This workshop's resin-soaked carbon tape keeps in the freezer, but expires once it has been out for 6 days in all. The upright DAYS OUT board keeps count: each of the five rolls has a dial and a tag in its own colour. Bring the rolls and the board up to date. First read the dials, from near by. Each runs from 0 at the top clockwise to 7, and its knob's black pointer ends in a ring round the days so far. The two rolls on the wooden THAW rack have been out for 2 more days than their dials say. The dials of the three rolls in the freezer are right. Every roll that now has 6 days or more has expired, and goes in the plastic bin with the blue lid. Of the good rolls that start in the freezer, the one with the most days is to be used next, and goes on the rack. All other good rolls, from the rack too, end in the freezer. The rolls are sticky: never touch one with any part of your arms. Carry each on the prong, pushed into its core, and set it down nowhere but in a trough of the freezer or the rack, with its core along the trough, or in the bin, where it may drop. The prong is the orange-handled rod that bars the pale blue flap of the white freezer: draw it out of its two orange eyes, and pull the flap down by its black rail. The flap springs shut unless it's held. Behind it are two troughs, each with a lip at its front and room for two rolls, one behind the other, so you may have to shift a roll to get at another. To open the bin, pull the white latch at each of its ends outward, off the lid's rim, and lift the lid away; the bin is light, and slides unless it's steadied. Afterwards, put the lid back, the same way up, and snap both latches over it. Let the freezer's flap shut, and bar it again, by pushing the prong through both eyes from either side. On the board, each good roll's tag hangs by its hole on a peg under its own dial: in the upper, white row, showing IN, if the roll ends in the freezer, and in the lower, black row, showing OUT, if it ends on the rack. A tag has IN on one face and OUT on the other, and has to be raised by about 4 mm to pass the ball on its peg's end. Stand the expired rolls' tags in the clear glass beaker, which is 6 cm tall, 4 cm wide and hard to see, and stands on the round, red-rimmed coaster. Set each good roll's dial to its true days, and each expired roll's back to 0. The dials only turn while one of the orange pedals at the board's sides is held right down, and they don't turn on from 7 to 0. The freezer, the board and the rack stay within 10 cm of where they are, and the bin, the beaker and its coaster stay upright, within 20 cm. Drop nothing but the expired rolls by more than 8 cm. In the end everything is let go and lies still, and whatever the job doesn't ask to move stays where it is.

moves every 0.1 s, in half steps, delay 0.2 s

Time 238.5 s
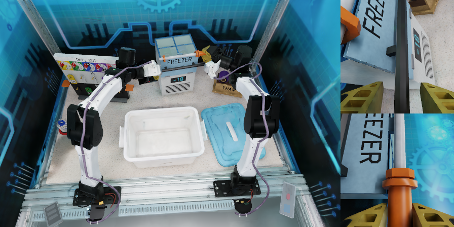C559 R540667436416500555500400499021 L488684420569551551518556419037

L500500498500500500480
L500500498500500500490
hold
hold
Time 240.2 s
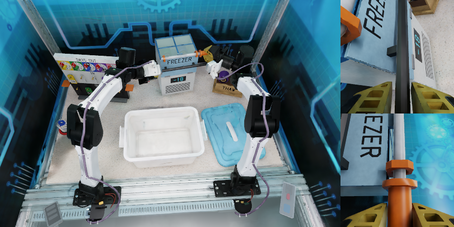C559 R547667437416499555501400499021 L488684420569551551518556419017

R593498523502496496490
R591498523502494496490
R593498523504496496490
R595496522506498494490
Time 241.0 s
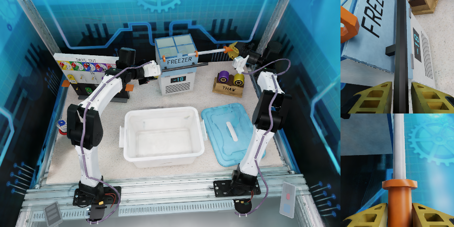C559 R575668444416500555502400502021 L488685420569551551518556419017

R538494508508498494490
R538494508508498494490
R540492508508498494490
R542494506508500494490
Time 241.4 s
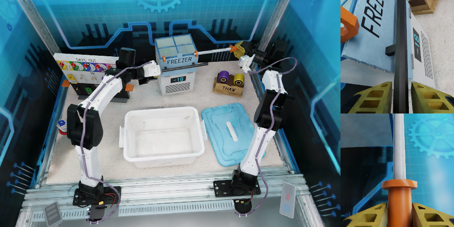C559 R580668445416500554502400502021 L488685420569551551518556419017

R538494504508500494490
R532494504508498494490
R528494504508496494490
R528494502508496494490
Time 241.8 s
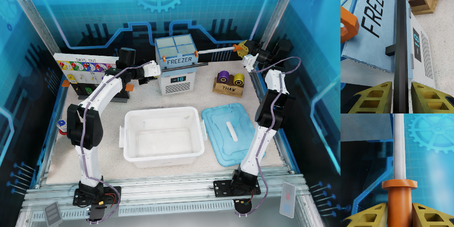C559 R585668447417500556502400502021 L488685420569551551518556419017

R524496499508496494490
R520494497508496494490
R514494497508496494490
R512492497510496495490
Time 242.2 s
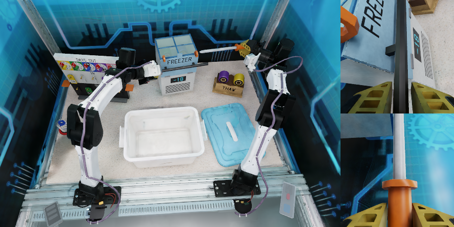C559 R587668447417500556502400503021 L488685420569551551518556419017

R512492497510496493490
R512492497510496493490
R510494499508496494490
R506500498504498496490
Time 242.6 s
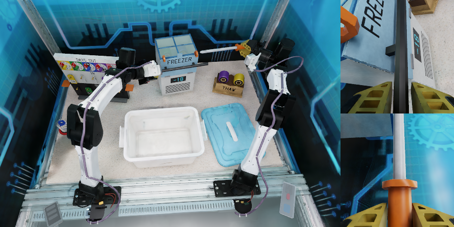C559 R588667447417500555501400501021 L488685420569551551518556419017

R502504498
R500504500
hold
hold
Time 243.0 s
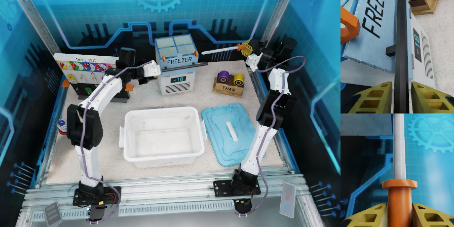C559 R588667447416500555499400499021 L488685420569551551518556419017

hold
hold
R507488490492504508490 L502502492507510490500
R513480479483508515490 L505504486515520479500
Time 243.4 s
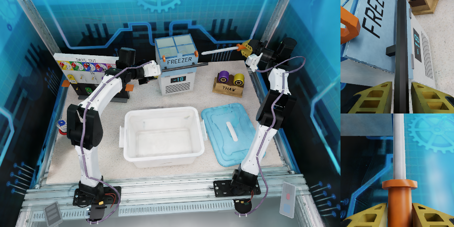C559 R588668447416500555499400499021 L488685420569551551518556419017

R520468465473512524490 L507504478524530469500
R525446451468516530490 L514504471524540463500
R525408441472520530490 L516506467524544463500
R522384437476522531490 L516510463524546465500
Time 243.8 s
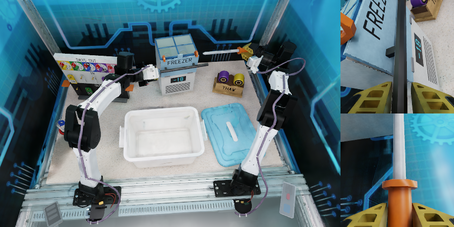C559 R592674445418501557510402517021 L489685418577538551518564425017

R522384437476522531490 L516516459526548467500
R521398441472522532490 L517522457528550470500
R525414443466524534490 L519534457532552472500
R525424445464524536490 L519550457533554478500
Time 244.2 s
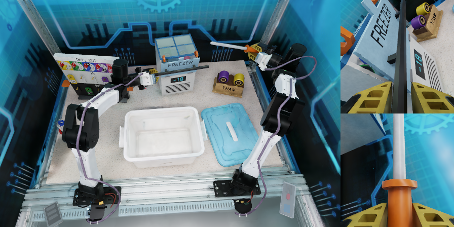C559 R596662436423499563526408530021 L489684415589517543518573434017

R525430443460524538490 L517562455533552484500
R525434443458524540490 L517574455533548490500
R521442441456524541490 L517586455530544496500
R517450441454524541490 L517596457528540502500
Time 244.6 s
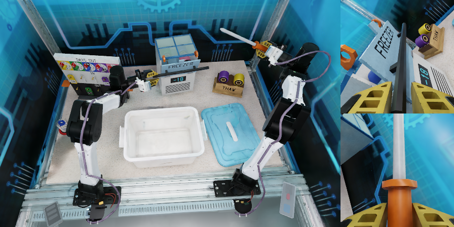C559 R601653429429499570543420542021 L489685413595498530517585451017

R505464440452524541490 L514608463524536507500
R498476440450524539490 L514616469521530511500
R482498437448524537490 L511624481521524515500
R472514436448524535490 L509628490519518517500
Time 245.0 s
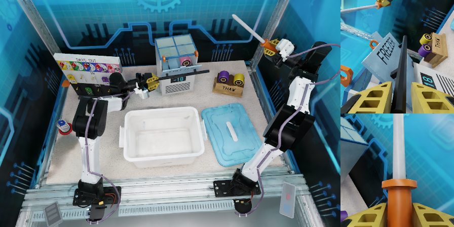C559 R604647421436503577559439552021 L490688409598491517513595472017

R460532434446526533490 L508620498505514514500
R452538433446524531490 L506610502489510513500
R446542433448524529490 L506602506477508511500
R440544434448522527490 L505596510473506510500
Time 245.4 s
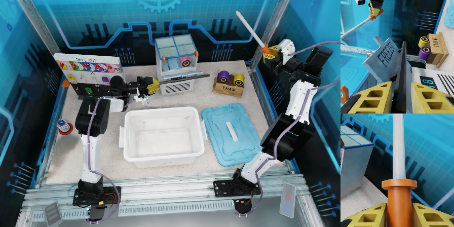C559 R601651413444514581573463557021 L491692406599493510508599492017

R436546434448522527490 L505594510469504508500
R438546434450522527490 L503592512467504508500
R440548432450522527490 L503586512467502508500
R440546430450522527490 L501574514468498506500
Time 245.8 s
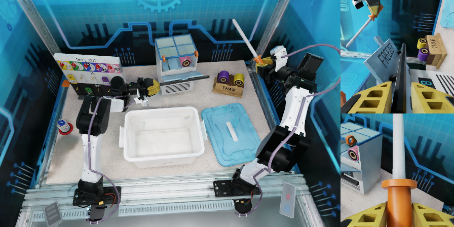C559 R592658404448528581582488557021 L491695406600494507507600494017

R440546432450522527490 L499558516470496506500
R440546430450522525490 L499544514474494504500
R442548431450522525490 L497536514478494503500
R444550431450522525490 L497530512482494503500
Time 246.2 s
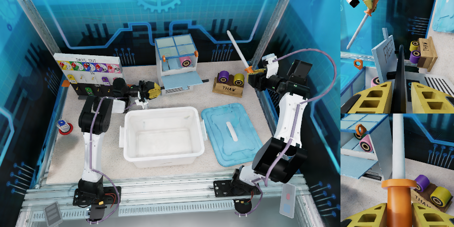C559 R583665395450542576586512549021 L492700406600496505505599488018

R461536448465518520490 L497522512486494501500
R465532450467518518490 L497514510490496501500
R467528454471516516490 L498508508494496500500
R461528452473514514490 L498502504
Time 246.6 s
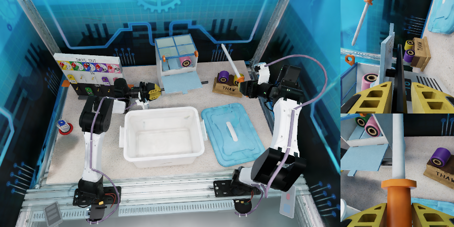C559 R577671388451553570587531538021 L492704407600498506504598481018

R470518460481510511490
R476514465485510509490 L500496500
R478512471488510507490 L500496500
R476514469488508507490 L500494500
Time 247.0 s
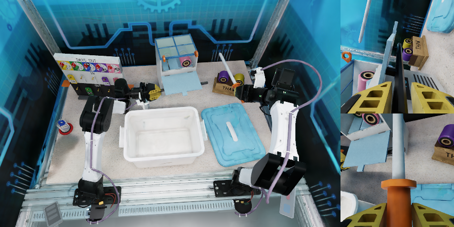C559 R573675383451558565587541529021 L492705407600498507504598479018

R476510471490508507490 L500494500
R480508473492508506490 L500496500
R480508473492506506490 L500496500
R481508475492506506490 L500496500
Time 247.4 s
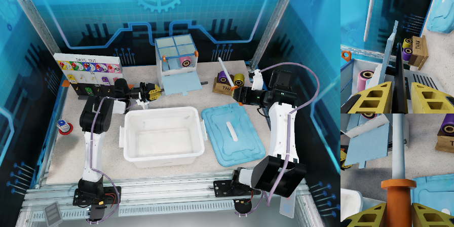C559 R571677381451561562586546523021 L492705407600498507504598478018

R481508475494506504490 L500496500
R485506479496504502490 L500496498
R487502481 L500496498
R491498485 L500496500
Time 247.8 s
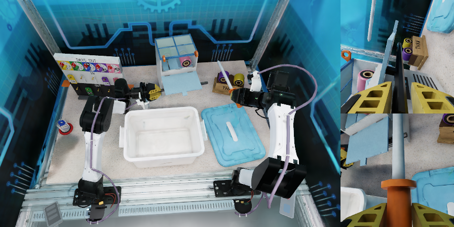C559 R569678379450563560585549519021 L492705407600498508504598478018

R491498485
R491496487
R491496487
R493496490
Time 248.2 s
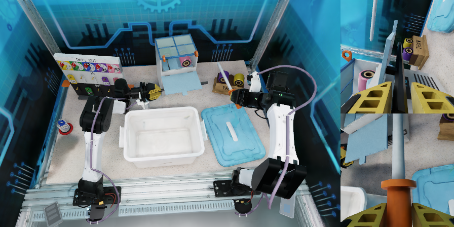C559 R569679378451564559585549517021 L492705407600498508504598479018

R496498496
hold
R502500506
R502498506
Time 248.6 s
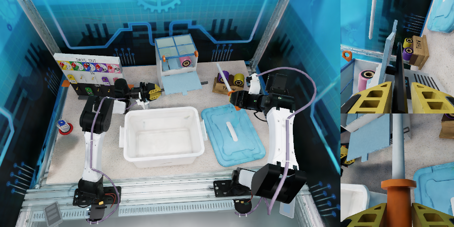C559 R568678376451564560585549517021 L492705407600498508504598479018

R502496506
R502496506
R502498506
R502498504
hold
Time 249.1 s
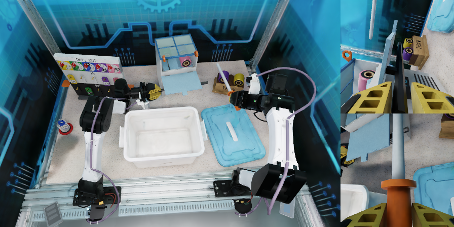C559 R568678377451563560585549518021 L492705407600498508504598479018

hold
hold
R470504494
R441506489
R421506481
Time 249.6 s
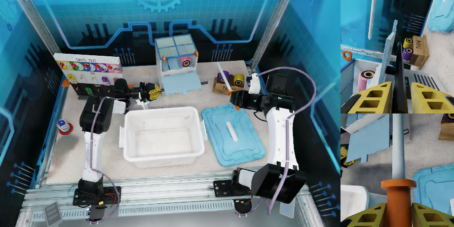C559 R567678377451563560585549518021 L492705407600498508504598479018

R423498483502506502490
R430496490504512502490
R440498497504514502490
R446498501504518502490
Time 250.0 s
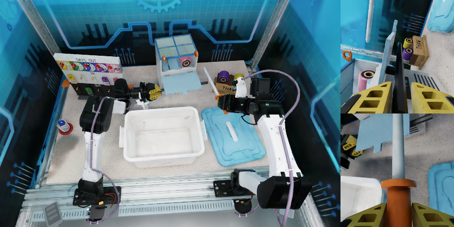C559 R551681372448564556584549523021 L492705407600498508504598479018

R455494507504520502490
R463490510506520502490
R473488514506518502490
R481488519508516502490
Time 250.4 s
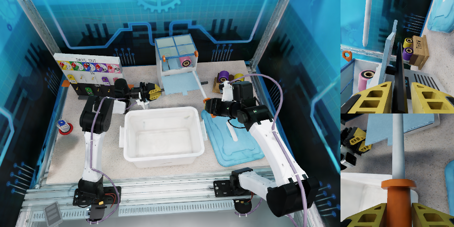C559 R540683370448564556584549521021 L492705407600498508504598479018

R485488519508512502490
R491492523506510500490
R494496528504506500490
R496498530504504498490
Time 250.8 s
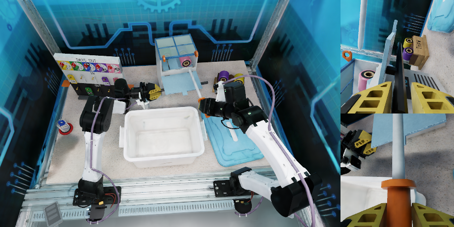C559 R536682370449563559584550520021 L492705407600498508504598479018

R498496532
R498492532504504500490
R500488534504504500490
R500484530506504500490
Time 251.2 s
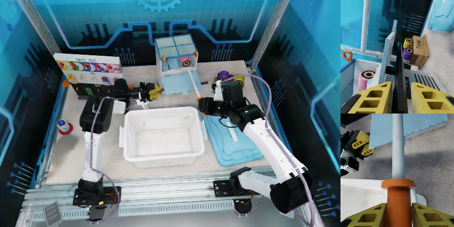C559 R535684372449564558585550519021 L492704407600497508504598479018

R501478524508504500490
R501470522510504501490
R501470520510504501490
R503470520510504501490
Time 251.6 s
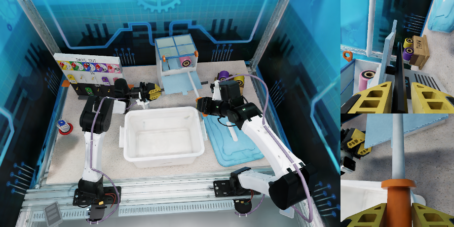C559 R535686373450566556585549518021 L492704407600497508504598479018

R503470520510504501490
R501474518510504501490
R501486512506502500490
R504496506
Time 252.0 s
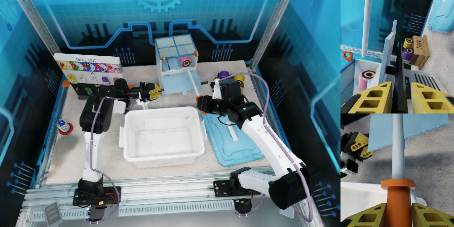C559 R534683374450564558585550519021 L492704407600497508504598479018

hold
hold
hold
hold
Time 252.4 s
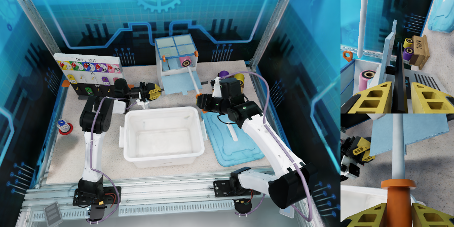C559 R535682376450563560585549519021 L492704407600497508504598479018

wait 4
R497502512502500500490
R495504524
R492506532
R492508536
R494506532
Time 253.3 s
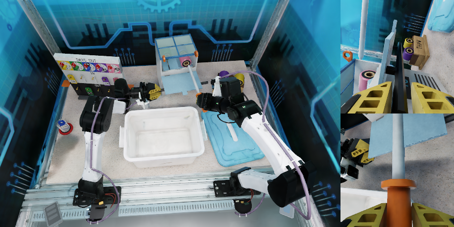C559 R534683378451563560585549518021 L492704407600497508504598480018

R494506530
R495506524
R493506520
R493506516
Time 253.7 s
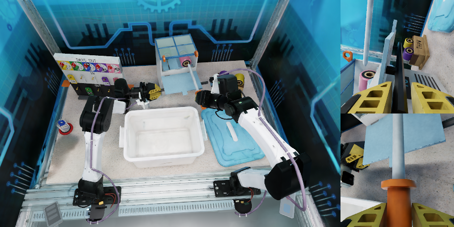C559 R534685383452564560586549517021 L492704407600497508504598480018

R491508514
R491512514
R491516512
R493518512
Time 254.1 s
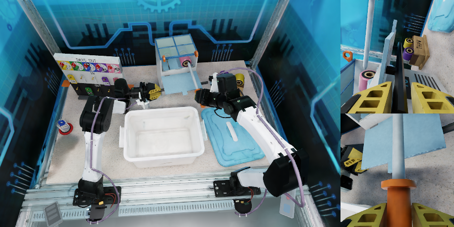C559 R534686385452563561585549517021 L492704407600497508504598480018

R493518512
R493524510
R494528506
R494526502
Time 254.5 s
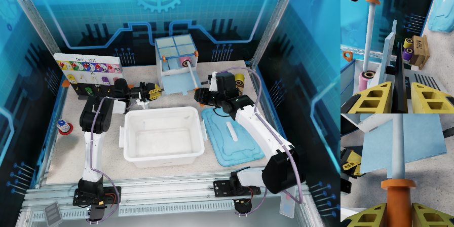C559 R533687388452562562585549518021 L492704407600497508504598480018

R496524498
R496526496
R496526494494496498490
R496528494494496498490
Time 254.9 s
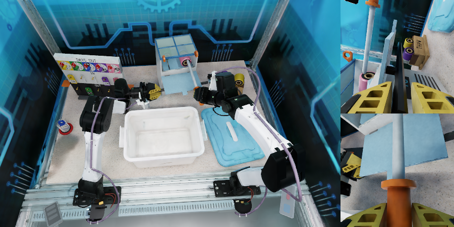C559 R533687389452561563585549518021 L492704407600497508504598480018

R496526492494496498490
R496524492
R496518492
R496510494
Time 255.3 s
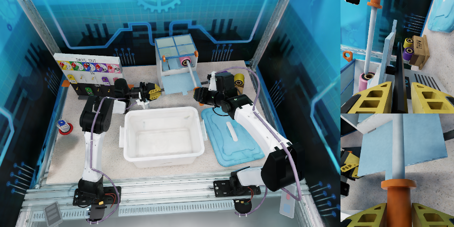C559 R533689388452562562586548518021 L492704407600497508504598480018

R496504496
R496502498
hold
hold
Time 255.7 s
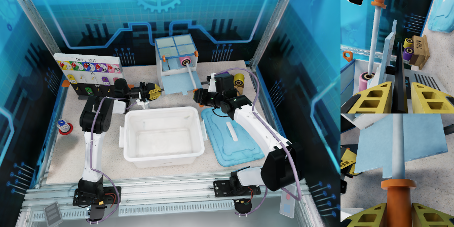C559 R533690388452563561586548518021 L492704407600497508504598480018

hold
R498500504
R496500508498500502490
R496500508
R498494506
R498486506
R498486504
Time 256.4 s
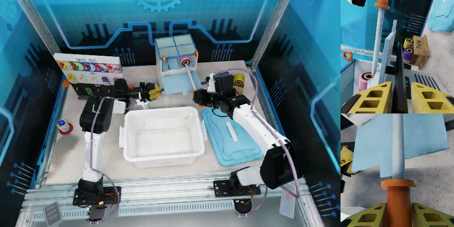C559 R533692388451564559586549518021 L492704407600497508504598480018

R498486504
R498486504
R500486504
R500486504
R500486504
R500486504
R500490504
R500494502
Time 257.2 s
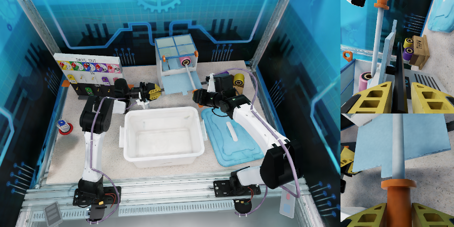C559 R532691389451564560585549518021 L492704407600497508504598480018

hold
hold
hold
hold
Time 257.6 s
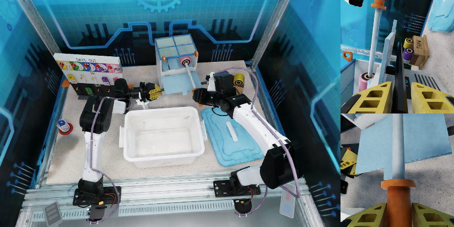C559 R532690389451563560585549519021 L492704407600497508504598480018

hold
R500502504
R498502508
R497502514
R497502516
R497502520
R497500522
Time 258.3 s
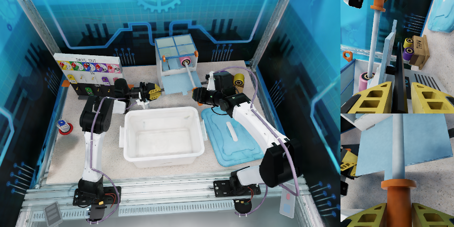C559 R532690390451563560585549518021 L492704407600497508504598480018

R497500524
R499502524
R499502522
R499502520
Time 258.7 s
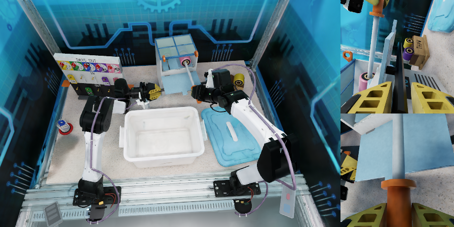C559 R531690394451563560585549518021 L492704407600497508504598480018

R499502520
R499502522
R499502516
R499502510
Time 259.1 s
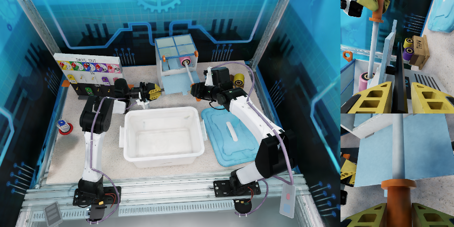C559 R530690396451564560585549518021 L492704407600497508504598480018

R502502506
R502502504
R502502504
R502502504
R502502504
hold
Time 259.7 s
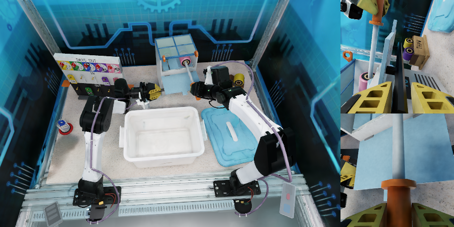C559 R530690397451563560585550518021 L492704407600497508504598480018

hold
hold
hold
R498500508
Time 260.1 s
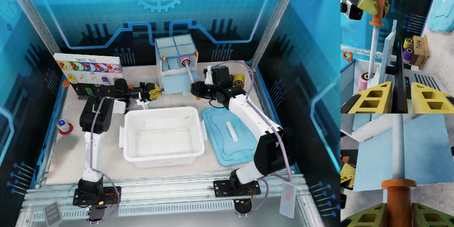C559 R530690398451563560585550518021 L492704407600497508504598480018

R497500516
R495500524
R497500524
R497500514
R500502504498498498490
R500494496
